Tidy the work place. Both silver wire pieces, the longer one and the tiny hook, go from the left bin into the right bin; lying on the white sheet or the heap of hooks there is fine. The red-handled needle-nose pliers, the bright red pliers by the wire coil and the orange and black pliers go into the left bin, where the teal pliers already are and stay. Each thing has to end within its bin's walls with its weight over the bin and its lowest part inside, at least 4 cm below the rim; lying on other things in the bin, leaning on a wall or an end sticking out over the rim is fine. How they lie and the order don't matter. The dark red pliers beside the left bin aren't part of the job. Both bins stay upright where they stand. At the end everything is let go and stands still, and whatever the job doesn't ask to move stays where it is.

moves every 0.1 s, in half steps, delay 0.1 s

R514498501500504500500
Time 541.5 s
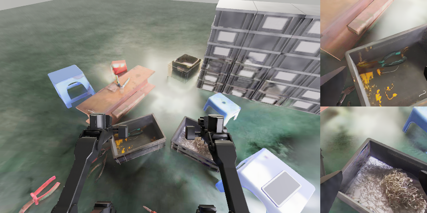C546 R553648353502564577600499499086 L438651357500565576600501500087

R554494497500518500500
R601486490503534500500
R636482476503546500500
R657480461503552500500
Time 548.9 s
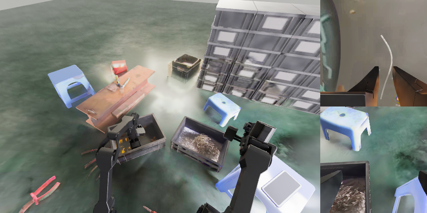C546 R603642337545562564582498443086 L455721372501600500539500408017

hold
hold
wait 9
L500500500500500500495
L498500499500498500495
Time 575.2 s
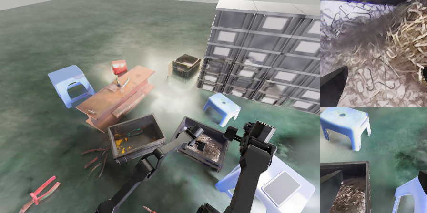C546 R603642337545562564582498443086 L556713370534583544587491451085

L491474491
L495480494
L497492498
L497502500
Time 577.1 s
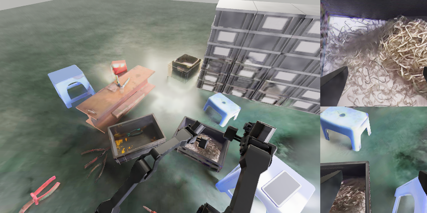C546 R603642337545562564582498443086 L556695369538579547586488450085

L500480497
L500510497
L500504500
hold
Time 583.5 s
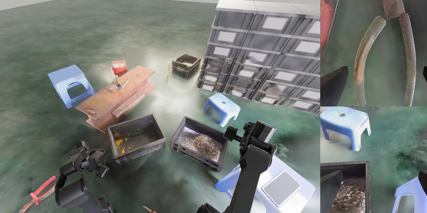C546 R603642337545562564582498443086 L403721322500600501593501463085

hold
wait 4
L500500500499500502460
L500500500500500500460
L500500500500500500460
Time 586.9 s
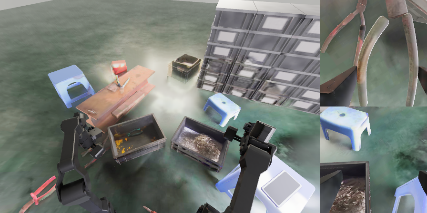C546 R603643337545562564582498443086 L410679338500600502583501444064

L606522626499562502490
L628530623499566502490
L624532598500558500490
L588524559498538499490
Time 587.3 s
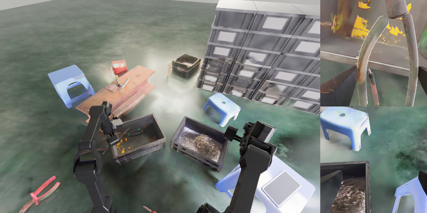C546 R603643337545562564582498443086 L431684360500600501553501415064

L538510523500516500490
L506502505
hold
hold
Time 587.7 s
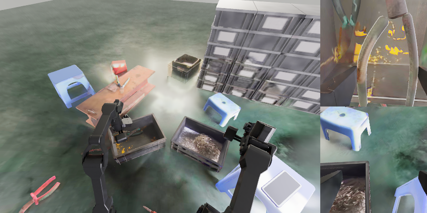C546 R603642337545562564582498443086 L439687365501600501542500409064

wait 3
L501514506
L505550514500502500490
L509596519497504500490
L513626517497504500490
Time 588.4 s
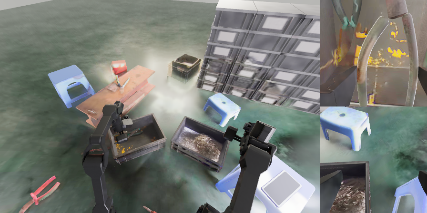C546 R603642337545562564582498443086 L439690366501600501542501409064

L514632508500506500490
L511614498
L508576496
L505532496
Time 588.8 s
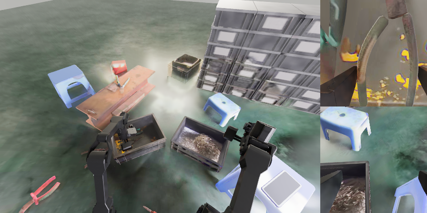C546 R603642337545562564582498443086 L442717368501600501539500408064

L503506500
hold
hold
hold
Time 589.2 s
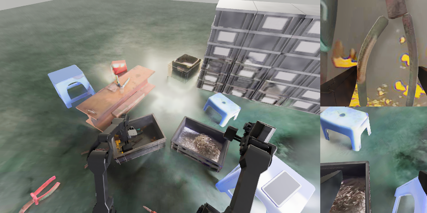C546 R603642337545562564582498443086 L442719367501600500539500408064

hold
L499498502500502500523
L497496500500500500523
L500496500500500500522
hold
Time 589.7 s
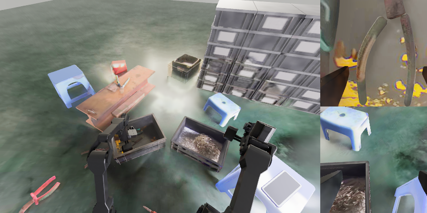C546 R603642337545562564582498443086 L442719367501600501539500408085

hold
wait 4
L502476501500504500500
L500422503500512500500
L500376500500520500500
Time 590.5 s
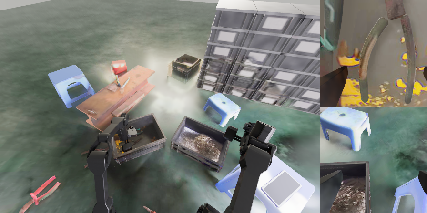C546 R603642337545562564582498443086 L442715368501600501538501407086

L499390492500518500500
L499448492500508500500
L501490498
hold
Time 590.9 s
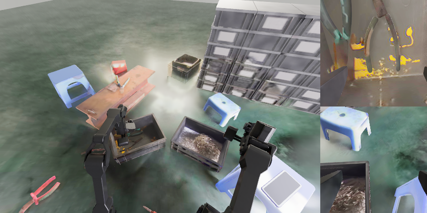C546 R603642337545562564582498443086 L442698367501600500528500404086

hold
hold
L480486503502492501500
L428444507510474500500
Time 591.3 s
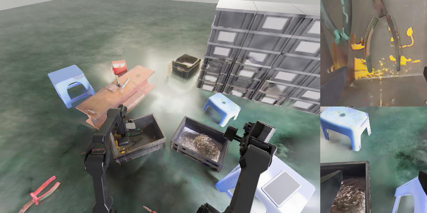C546 R603642337545562564582498443086 L441698367501600500529500404086

L369396503519452501500
L339368487523440502500
L354376470520444503500
L399418469514462501500
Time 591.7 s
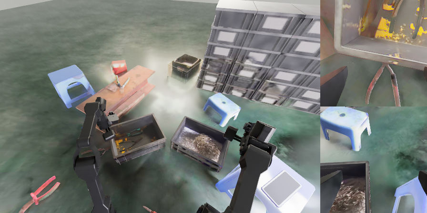C546 R603642337545562564582498443086 L417678367498599512558511419086

L459464485507484500500
L492494497
hold
hold
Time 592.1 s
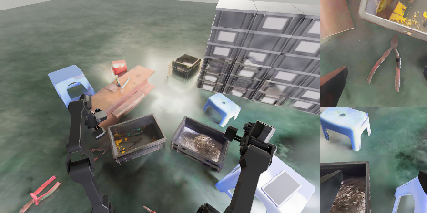C546 R603642337545562564582498443086 L408671364495599516567515427086

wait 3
L492502497
L464510491497500500500
L430520481496498502500
L398530467493496502500
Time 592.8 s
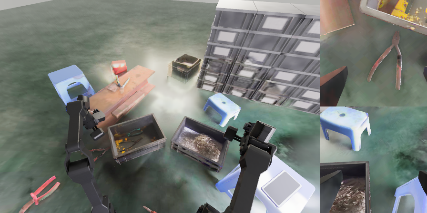C546 R603642337545562564582498443086 L403672363495599515568514428086

L373538450492494504500
L356546430490494503500
L349550408490494500500
L349554385488494499500
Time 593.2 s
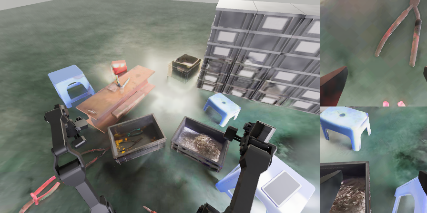C546 R603642337545562564582498443086 L381679354494599511570512430086

L356556368490494497500
L371556354492494497500
L390552348492494497500
L413550350494496495500
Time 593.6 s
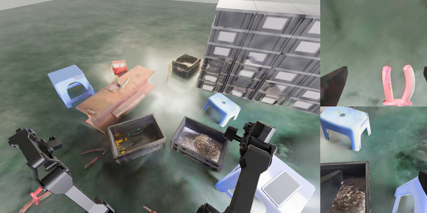C546 R603642337545562564582498443086 L353690328496600504574506433086

L434544363495496496500
L454536380496496495500
L472526410
L484516447
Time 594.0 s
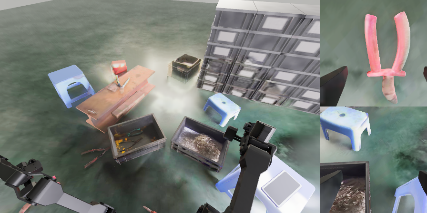C546 R603642337545562564582498443086 L338700298500600500576500435086

L494508481
hold
hold
hold
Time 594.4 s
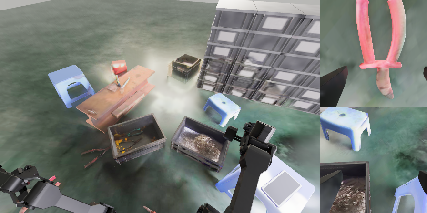C546 R603642337545562564582498443086 L337701293500600501576500435086

hold
L494524501
L488580496498504499500
L488624493498506499500
L494610491
L498550493
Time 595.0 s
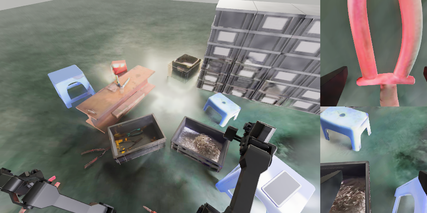C546 R603642337545562564582498443086 L335717293501600501574500433086

L497508498
hold
hold
hold
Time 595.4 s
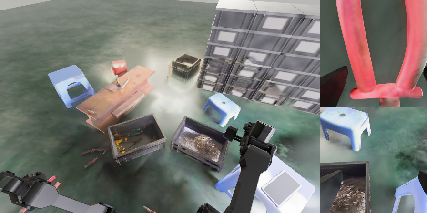C546 R603642337545562564582498443086 L335721292501600500574500433086

hold
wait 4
L502502501500502500460
L499500502500502500460
L501502498500500500460
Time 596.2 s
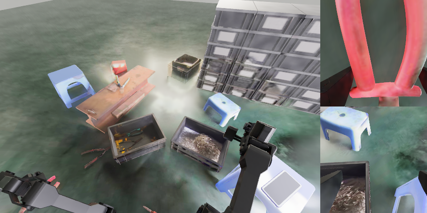C546 R603642337545562564582498443086 L335721292500600500574500433070

L501500498500500500460
L502502501500500500460
L500502500500500500460
hold
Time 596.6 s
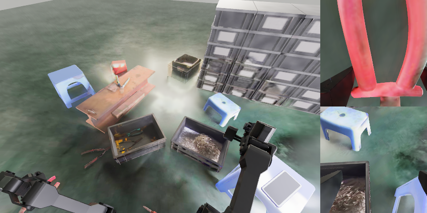C546 R603642337545562564582498443086 L335721292500600500574500432069

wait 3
L503476520501502498490
L516420563501506498490
L528372594502508501490
L533384584500506503490
L520442537
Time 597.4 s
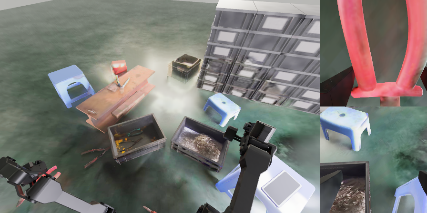C546 R603642337545562564582498443086 L339706305501600501571500430069

L504488505
L497500498
hold
L497496500
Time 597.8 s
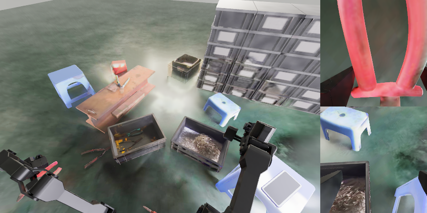C546 R603642337545562564582498443086 L340702307501600500571499430069

L497496500
hold
hold
hold
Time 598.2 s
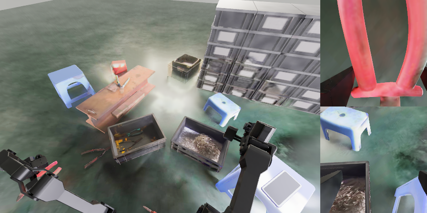C546 R603642337545562564582498443086 L340701307500600500571500430069

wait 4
L502498507
L510492527502504501490
L523484556503510502490
L538476584504512505490
L553468608504516505490
L569464622505520506490
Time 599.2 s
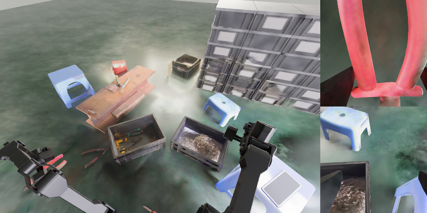C546 R603642337545562564582498443086 L345698320498600502566502425069

L591456633508522506490
L614452635508524506490
L633450637511524505490
L652448628512526504490
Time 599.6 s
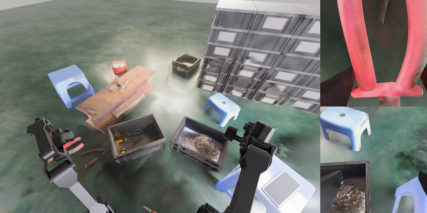C546 R603642337545562564582498443086 L365689346494600507553509416069

L670446614510528503490
L681444597512528501490
L687446577513528499490
L688448555512526497490
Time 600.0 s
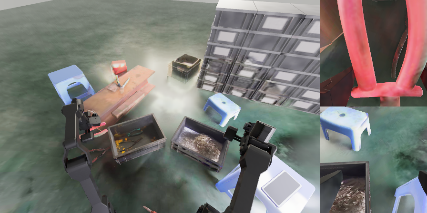C546 R603642337545562564582498443086 L399679368495599516535517408069

L682450536512524497490
L672454519511524495490
L654460503508522496490
L631464494508518496490
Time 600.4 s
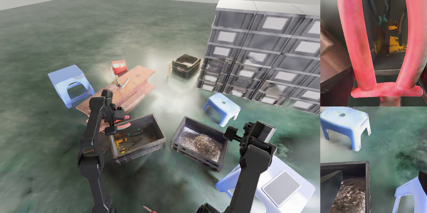C546 R603642337545562564582498443086 L434669375500597524519523405069

L604472489508514496490
L574480490505510496490
L543488492501506498490
L517494497
